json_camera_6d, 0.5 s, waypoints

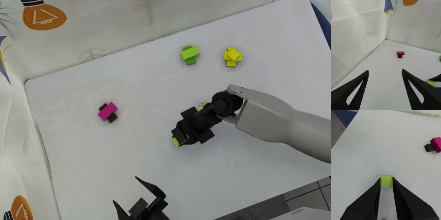R 40 85 1202, -58 51 64, -56 -82 15, 28. L -96 210 1059, -67 -57 48, 70 -71 13, 80. Camera 1251, 0 -18 -98
{"right": {"position": [0.040, 0.085, 1.202], "rotation": [-0.595, 0.268, -0.758, -0.558, -0.817, 0.149], "gripper": 0.028}, "left": {"position": [-0.096, 0.210, 1.059], "rotation": [-0.265, -0.416, -0.870, 0.696, -0.707, 0.126], "gripper": 0.080}}

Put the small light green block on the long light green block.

{"right": {"position": [0.069, -0.115, 1.211], "rotation": [-0.656, 0.191, -0.730, -0.435, -0.887, 0.158], "gripper": 0.000}, "left": {"position": [-0.099, 0.213, 1.059], "rotation": [-0.266, -0.418, -0.869, 0.696, -0.706, 0.126], "gripper": 0.080}}
